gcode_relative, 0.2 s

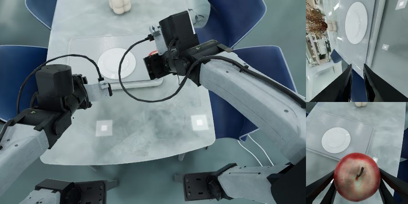R 385 -66 160, 57 24 -79, 39 -92 0, 78. L 341 184 123, 77 -2 -64, -64 -11 -76, 28. Camera 52 -7 611, 39 -6 -92, -7 -100 4

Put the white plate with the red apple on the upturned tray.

T1 G91 G1 X11.7 Y26.2 Z-0.1 A0.0 B-0.1 C2.5 S72.7
T2 G91 G1 X-11.9 Y16.5 Z8.0 A-2.9 B1.1 C4.0 S28.4
